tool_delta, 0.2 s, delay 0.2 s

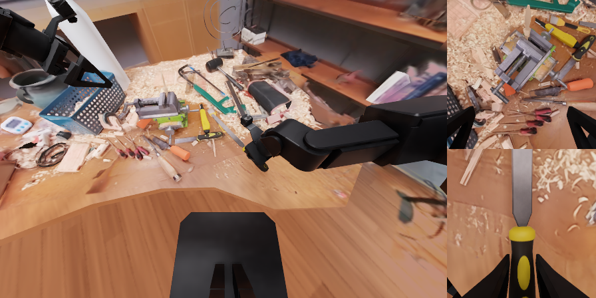R 98 400 217, -21 94 26, 79 1 61, 28. L -339 210 352, 34 85 40, 75 1 -66, 99. Base. Camera 465, 0 86 51, 100 0 0

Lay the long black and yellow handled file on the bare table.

R471512490512499468472 L498501503499499500500 B500500500
